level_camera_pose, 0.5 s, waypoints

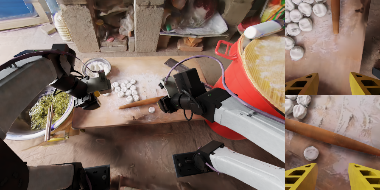R 132 502 266, -29 85 44, 83 0 56, 38. L -146 470 246, 41 91 10, 27 -1 -96, 38. Camera 587, 6 86 50, 100 -6 0
R533626316471585544583500556038 L463618312541591510527499404038

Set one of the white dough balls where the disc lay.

R546617315470587539579500561039 L463618311541591511527499404039
